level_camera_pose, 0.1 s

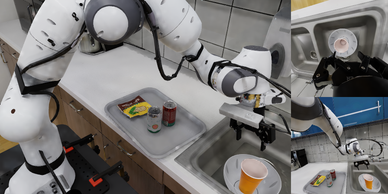R 363 635 604, 13 98 -17, -62 21 76, 88. Camera 724, 0 58 81, 100 0 0
R591659401513598483438521576088

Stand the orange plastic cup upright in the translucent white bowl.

done
